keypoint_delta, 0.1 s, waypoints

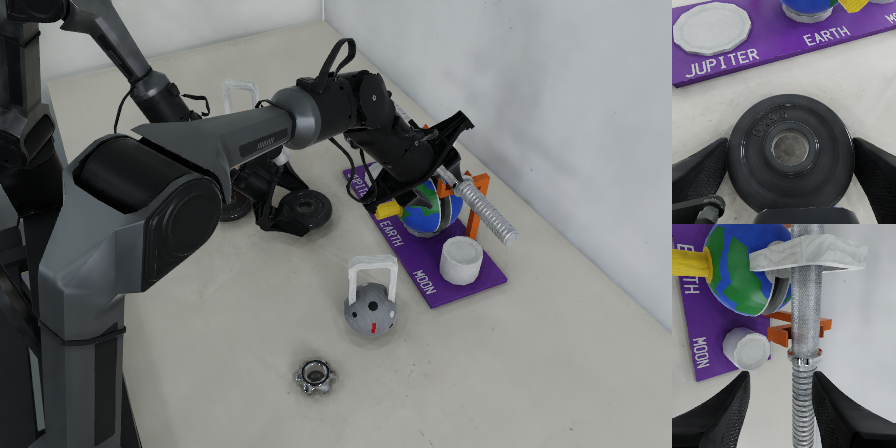R 131 491 561, 55 78 28, 73 -62 29, 47. L -69 641 681, 73 68 2, 4 0 -100, 94. Camera 669, -1 71 71, 100 1 0

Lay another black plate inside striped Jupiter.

R480505505480504520493502515 L508473510503494541506494460
